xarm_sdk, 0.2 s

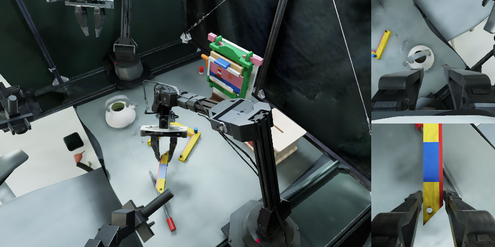R -132 -116 98, -31 -43 -84, -79 61 -2, 26. L -150 303 362, -34 -34 -88, -76 64 4, 28. Camera -311 -529 794, 35 55 -76, 84 -55 -1
right.set_servo_cartesian([-131.5, -116.3, 98.2, -178.6, -32.3, -128.3])
right.set_gripper_position(358)
left.set_servo_cartesian([-150.1, 302.8, 362.1, 177.2, -28.5, -128.7])
left.set_gripper_position(380)

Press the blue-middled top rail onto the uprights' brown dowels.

right.set_servo_cartesian([-124.9, -96.2, 122.0, -180.1, -33.5, -138.9])
right.set_gripper_position(0)
left.set_servo_cartesian([-150.0, 302.7, 362.2, 177.3, -28.6, -128.8])
left.set_gripper_position(388)
